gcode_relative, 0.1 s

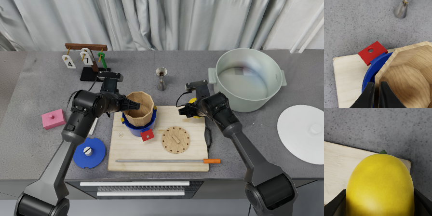R 424 -125 103, 43 9 -90, 21 -98 0, 59. L 404 139 191, 51 -21 -83, -24 -97 9, 4. Camera 3 -2 870, 48 1 -87, 0 -100 -1

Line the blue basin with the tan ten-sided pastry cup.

T1 G91 G1 X0.0 Y0.0 Z0.0 A0.0 B0.0 C0.0 S50.6
T2 G91 G1 X0.3 Y0.1 Z-10.4 A0.0 B0.0 C0.0 S0.0
